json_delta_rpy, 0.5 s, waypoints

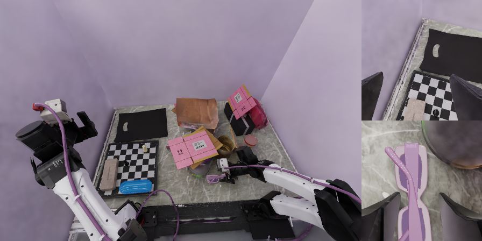R 168 -125 31, 7 78 -62, 100 -2 8, 51. L 269 460 386, 93 28 -26, 29 -96 0, 88. Camera -82 72 826, 63 -1 -78, -5 -100 -3

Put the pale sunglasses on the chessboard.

{"right": {"position": {"x": -4.6, "y": -3.3, "z": -9.8}, "rotation": {"roll": -0.9, "pitch": 0.8, "yaw": -1.1}}, "left": {"position": {"x": 0.1, "y": 0.0, "z": -0.2}, "rotation": {"roll": -0.1, "pitch": 0.1, "yaw": 0.0}, "grip": 1.00}}
